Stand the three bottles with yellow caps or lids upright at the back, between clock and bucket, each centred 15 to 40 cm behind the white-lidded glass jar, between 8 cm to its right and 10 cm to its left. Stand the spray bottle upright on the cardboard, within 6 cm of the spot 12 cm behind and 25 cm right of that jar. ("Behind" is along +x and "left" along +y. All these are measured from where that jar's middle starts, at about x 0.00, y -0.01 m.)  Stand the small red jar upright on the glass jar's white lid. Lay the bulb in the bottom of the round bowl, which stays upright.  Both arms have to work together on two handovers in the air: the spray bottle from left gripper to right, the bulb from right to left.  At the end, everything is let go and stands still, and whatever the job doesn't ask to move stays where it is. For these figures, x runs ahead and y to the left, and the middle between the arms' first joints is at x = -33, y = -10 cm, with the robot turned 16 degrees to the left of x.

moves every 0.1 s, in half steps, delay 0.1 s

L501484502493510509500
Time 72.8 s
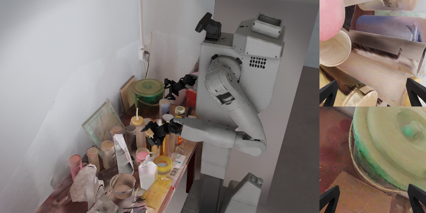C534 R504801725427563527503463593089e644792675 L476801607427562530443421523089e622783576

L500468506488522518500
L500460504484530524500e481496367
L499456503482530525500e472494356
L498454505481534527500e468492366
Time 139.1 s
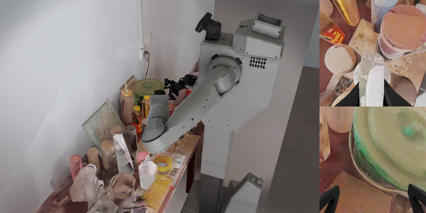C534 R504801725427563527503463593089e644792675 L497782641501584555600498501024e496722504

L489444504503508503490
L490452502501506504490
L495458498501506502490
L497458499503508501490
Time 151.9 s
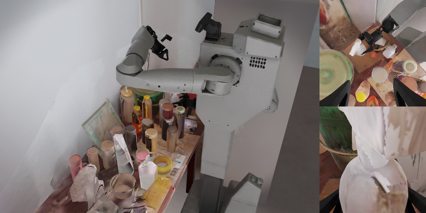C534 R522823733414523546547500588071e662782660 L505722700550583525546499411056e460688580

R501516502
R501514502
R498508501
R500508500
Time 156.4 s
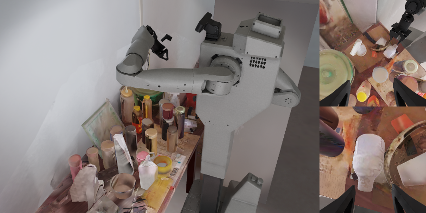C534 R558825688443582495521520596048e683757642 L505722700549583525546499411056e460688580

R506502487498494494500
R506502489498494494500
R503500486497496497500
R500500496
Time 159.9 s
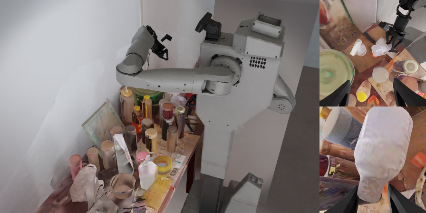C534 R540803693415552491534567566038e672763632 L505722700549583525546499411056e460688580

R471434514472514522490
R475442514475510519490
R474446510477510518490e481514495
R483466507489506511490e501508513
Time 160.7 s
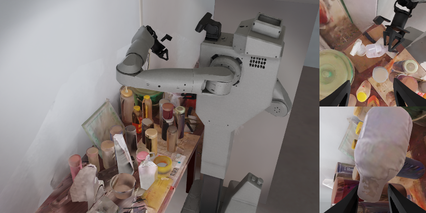C534 R533789696406534491527585545038e667766630 L505722700549583525546499411056e460688580

hold
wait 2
R489480500490502506490 L500506500505512507507
R481460501479504513490 L501512497510526513507
R468444500473506517490e471522499 L501514497510530515511
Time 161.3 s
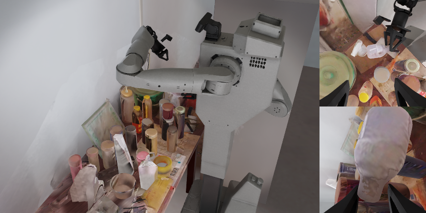C534 R532787695406531489524588540038e666766630 L504722700549584525541503409060e460687580

R476460505483504511490e503516529 L502506499506518509508e500498504
R474462500483500511490 L504506499507518508500
R482476499490500506490 L504506500505514507500
R468460496482500514490e490522523 L504508499506518509506
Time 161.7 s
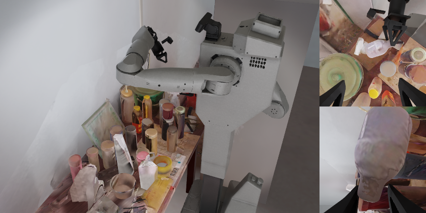C534 R527779695403521488518595526037e663770631 L503724699546586523527511404069e460687580

R460448490474498517490e491528538 L501512497509526512506
R469462493482496509490 L504510499506520509500
R462462491483498511490 L504508499506520509509
R455452484475496514490e481530538 L504510499509524512509
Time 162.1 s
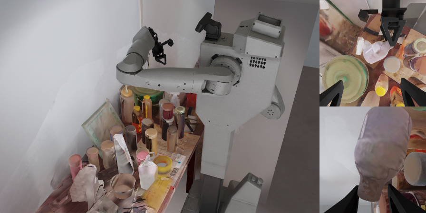C534 R520770694402510485509599511037e659775636 L503726699544587521511518402078e460687581

R460458486479496513490e502528559 L502510499506520510505
R461460488481494512490e497534568 L501510497506522510500
R455460484477492513490 L499512498508528514500
R464470486485494510490 L501508497506518510500
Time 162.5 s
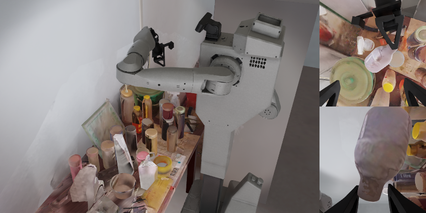C534 R513762691402499482500600495037e657779643 L503728699540589520496524403083e460687581

R468472489488496509490e492526555 L500510496506520509500e500512504
R465470488484496509490e499526574 L496514495508528514500e499514503
R465472482484492509490e497528579 L489522494509532516500
R467476487490492506490 L490522491510532515500
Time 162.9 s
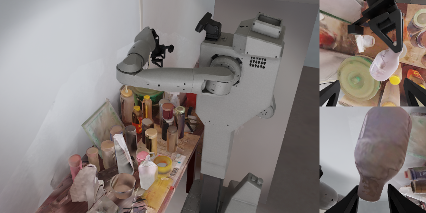C534 R506756688403490480493598483037e654783649 L501730698535592519477528407083e460688581

R483490496494496502490 L488524487510530515500
R493496499e509506538 L485528484509530516500
Re517502543 L483528483508526514500
R501504497 L484524487507522512500
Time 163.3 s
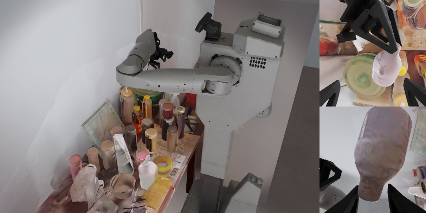C534 R503753687403486479491597478037e652786656 L499734696528594518453530417083e460689580

L489518489506518509500
L495512493502510506500
Re510500524 L495510493502508506500e500520496
Re511500528 L495512493502510506500e500524494
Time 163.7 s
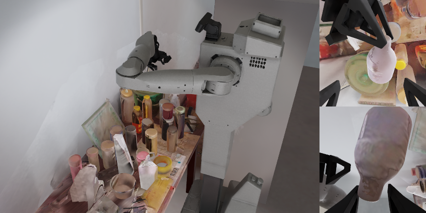C534 R503753687403486479491597478037e654786660 L496737694524595518442529424083e460692578

L494516491504512505500
L493516492504512505500
L493512492502510506500
L496506495501504504500
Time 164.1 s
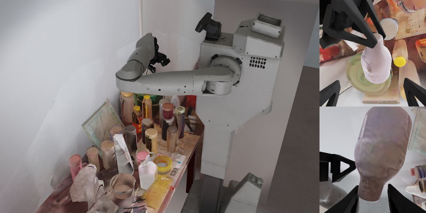C534 R503753687403487478492597479037e655786662 L494740693522596519435529429083e460694577

hold
hold
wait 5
L498514505489500489500
L496526510479500480500
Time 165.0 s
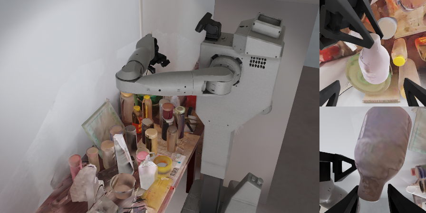C534 R503753687403487478491597479037e655786662 L494740692523596517435529430083e460695578

L491538516475498475500
L500540522475498475500
L510542515483498483500
L513540512493500492500
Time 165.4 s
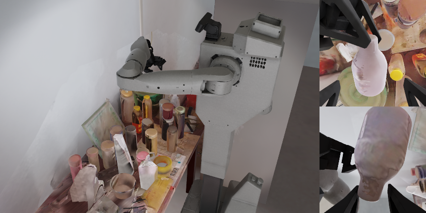C534 R503753687403487478491597479037e655786662 L493747694537593503441526424083e460697584

L517532506498502494500
L512528504
L510524503e502528506
L507518501e503528503
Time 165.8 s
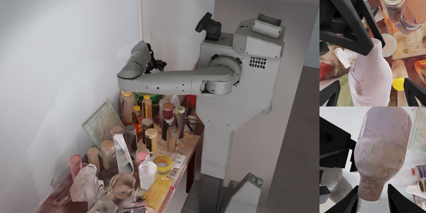C534 R503753687403487478491597479037e655786662 L495754695540592501441526424083e461701586

L509516501
L506512500
L507510501
L507512501
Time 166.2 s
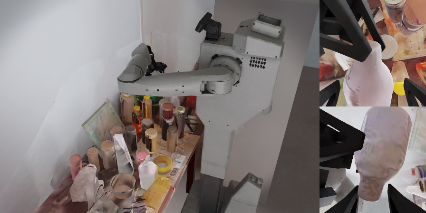C534 R503753687403487478491597479037e655786662 L496757695540592501441526424083e461705586

L510512503
L508508503500500500472
L505502502498500501472
L504500500498500501485
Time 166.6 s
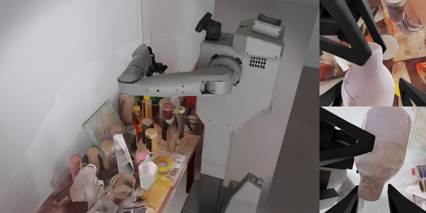C534 R503753686403487478491597479037e655786662 L497758695540591502442527423060e461705587

L502500499498500501495
L502502499498500501495
L502502499498500501495
L502500499500502500505
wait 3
R500500500500500500514
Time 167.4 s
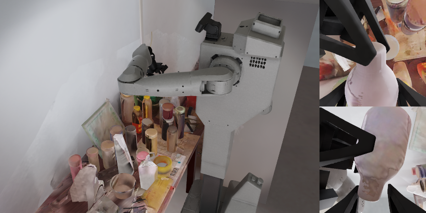C534 R503753686403486478491597478037e655786662 L497758695540592501442527423060e461705587

R500500500500500500512
R500500500500500500510
hold
hold
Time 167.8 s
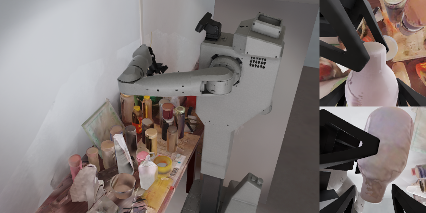C534 R503754687403487478491597478047e655786662 L497759695539592500441525423060e461705587

hold
R514500497 L497500486501498502500
R527500493 L495500472503498503500
R542500487 L496502446504498505500
R549504487 L483506425500496506500
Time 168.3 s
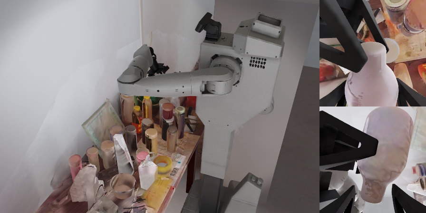C534 R506753685404486478491597478048e658784661 L499758692539592502440527425060e461706584

R536502494 L482506438500496504500e502514435
R531506492 L486504443500494504500e505516438
R531502492 L491508435500494504500
R533502491 L496506426
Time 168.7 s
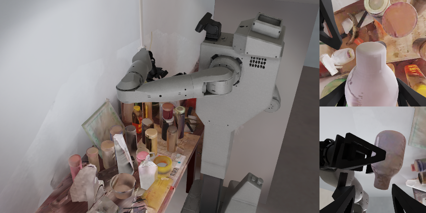C534 R513753684403486478491597478048e666779659 L496759680535593503441525423060e461707570

R531506492 L485506424499494503500
R527504493 L478506423500492504500
R526502494 L483506425500492504500
R516502496 L487508423500492504500
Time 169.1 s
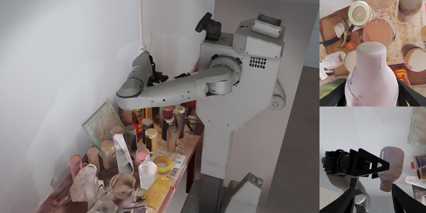C534 R519753682403486478491597478048e672774657 L495760664533594504442523422060e464707554

R506502498 L482510423500492504500
L483508425497492503500
L483508425497492503500e532510423
L483508425498492505500e535512421
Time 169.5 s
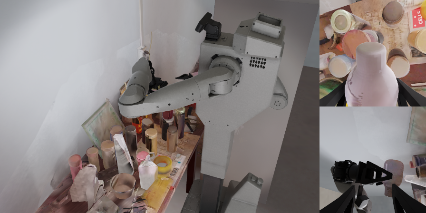C534 R520754682403486478491597478048e674772656 L492761650530595504445521419060e469707539

L485512426499492503500
L482514423497490503500
L478512423495488504500
L480510424495490504500
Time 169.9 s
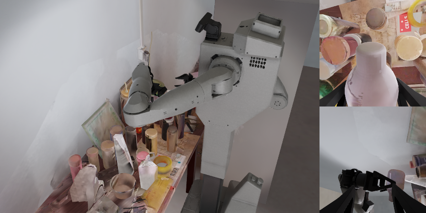C534 R520754682403486478491597478048e674772656 L489763638528596505449519416060e474708527

L478512425497490503500
L478512425498488505500
L480512424495488504500
L481512426495488504500
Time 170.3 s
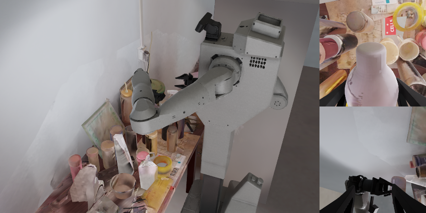C534 R520754682403486478491597478048e674772656 L485765624524597504454515413060e483707514

L479512426495488504500
L479514426495488504500
L478514425495486504500
L477514425495486504500
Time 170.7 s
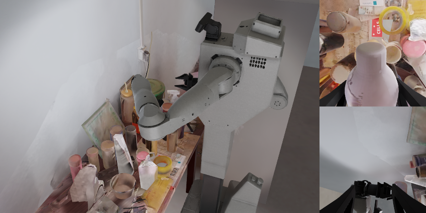C534 R520754682403486478491597478048e674772656 L481768608521598503461511409060e494705502

L477514427495486504500
Re504498509 L475516428495486504500
Re504498509 L475516426494486502500
L475516428494484502500
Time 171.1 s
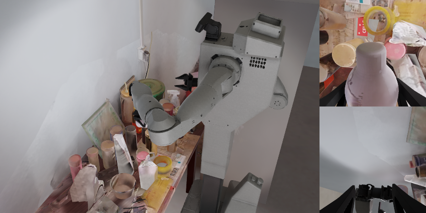C534 R520754682403487478492597478048e674772657 L477770597519598502467508406060e502704494

L473516427493484503500
L473518427493484503500
L474518429493484503500
L473520427492484501500
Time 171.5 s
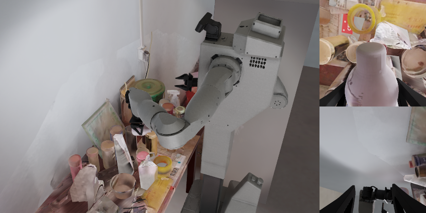C534 R520754682403487478492597478048e674772658 L472773584517599499476503403060e511703488

L473520427492484501500
L472522429492486501500
L472526431494486500500
L472530431494486502500
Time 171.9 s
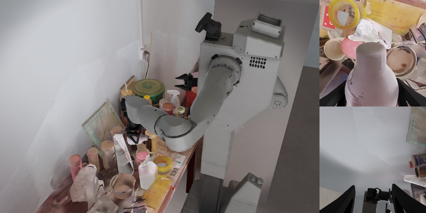C534 R520754682403487478492597478048e674772658 L467777571516599496485498401060e517702484

L472530431493488503500
L474532435493490503500
L473538438494490502500
L474538439496490501500
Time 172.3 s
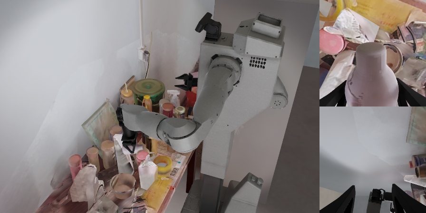C534 R520754682403487478492597478048e674772658 L462783559514599493493494400060e521701482

L474544441497492503500
L472550447498494505500
L476554451
L476560462501500504500
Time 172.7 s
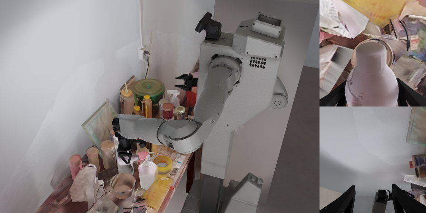C534 R520754682403487478492597478048e674772658 L456792549512599493497493400060e523701481

L476564473502504506500
L481560480501506504500
L489540489
L491532495501504504500
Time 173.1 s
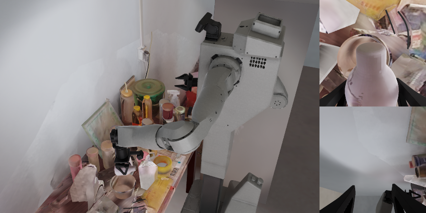C534 R520754682403487478492597478048e674772658 L453804543509599495495495400060e522703482

L489532500504506505500
L491532499503506503500
L495528498
L497518499501502502500
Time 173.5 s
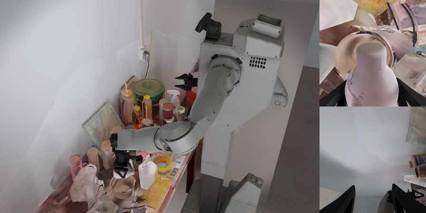C534 R520754682403487478492597478048e674772658 L451809543507600497491497400060e520704483

L496514500
L496514500501502502500
L494516500501502504500
L494516500501504504500
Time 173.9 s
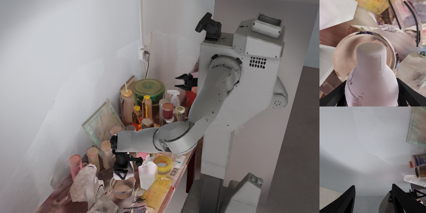C534 R520754682403487478492597478048e674772658 L450812544506600498489499401060e519704483

L497518499
L497514499
L498506501
Re504498509
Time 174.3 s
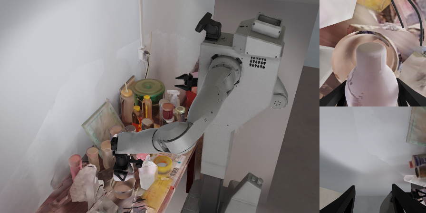C534 R520754682403487478492597478048e675772658 L450815544505600498488499401060e518705484

Re504498509 L497502497
L497502497
hold
hold
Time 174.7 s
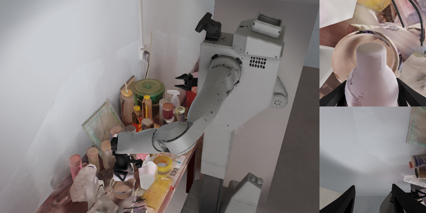C534 R520754682403487478492597479048e675772659 L450815544505600498488499401060e518705484

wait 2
L497518503
L493534509
L494556511
L496568512
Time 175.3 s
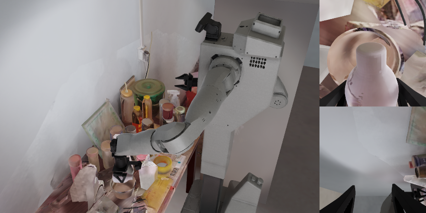C534 R520754682403487478492597479048e675772659 L448819545504600498488499401060e516707486

L499570507
L500566504e485542517
L498556505e493542514
L500558504e494544513
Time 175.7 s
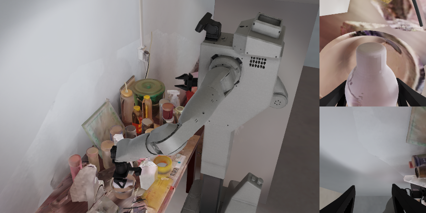C534 R520754682403487478492597479048e675772659 L448830547504600498488499401060e511711489

L507564497e494544513
L513564495e496540512
L517552500500502496514e497530510
L515532500501502497512
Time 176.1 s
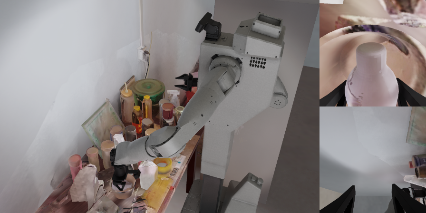C534 R520754682403487478492597479048e675772659 L446837547504600498488499401062e510716491

L508512499499500498508
hold
L496496501
L497496499
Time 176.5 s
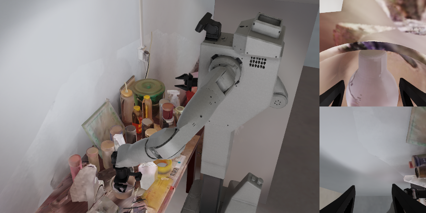C534 R520754682403487478492597479048e675772659 L448840547505600499487499401071e510718491

L499482496
L501470497
L502450499
L501438493
L503426492
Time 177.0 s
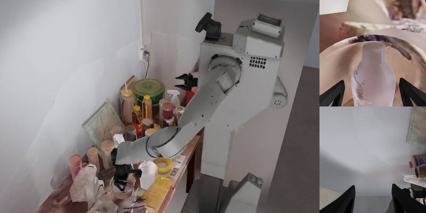C534 R520754682403487478492597479048e675772659 L448834547505600498487499401071e511715490

L503420492
L506426493
L503434492
L506446493
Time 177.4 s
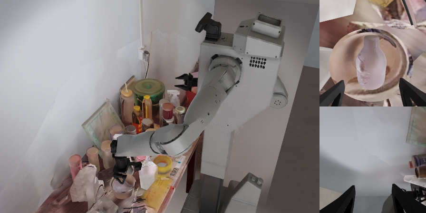C534 R520754682403487478492597479048e675772659 L449820546504600498487499401071e516709486

L505454496
L503472497
L501490497
hold
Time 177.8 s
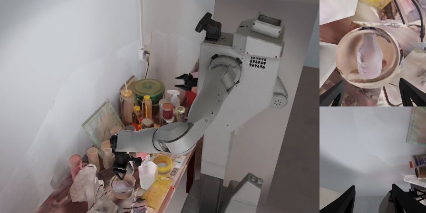C534 R520754682403487478492597479048e675772659 L448812545504600499487499401071e519705484

hold
hold
hold
hold
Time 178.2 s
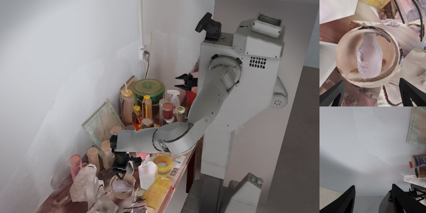C534 R520754682403487478492597479048e675772659 L448812545504600499487499401071e519705484

hold
hold
hold
hold
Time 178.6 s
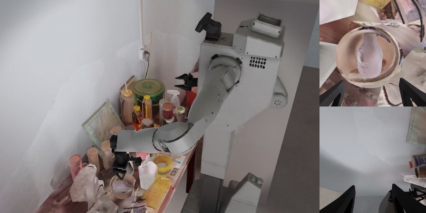C534 R520754682403487478492597479048e675772659 L449812545504600499487499401071e519705484

hold
hold
hold
hold
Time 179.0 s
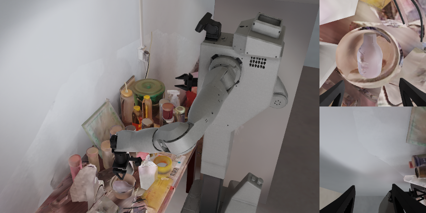C534 R520754682403487478492597479048e675772659 L449812545504600499487499401071e519705484

done
